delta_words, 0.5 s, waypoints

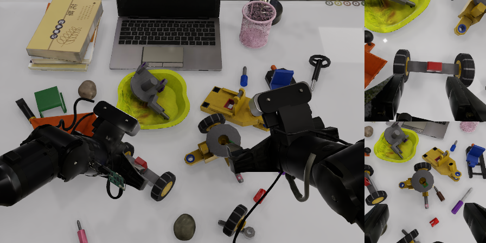R 129 502 304, -22 74 64, 95 0 32, 89. L -111 624 333, 27 87 41, 81 2 -59, 49. Camera 726, 0 83 56, 100 0 0

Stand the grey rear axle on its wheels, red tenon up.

R right 0 L right 14 down 5 cw 2 tipright 1 close 1
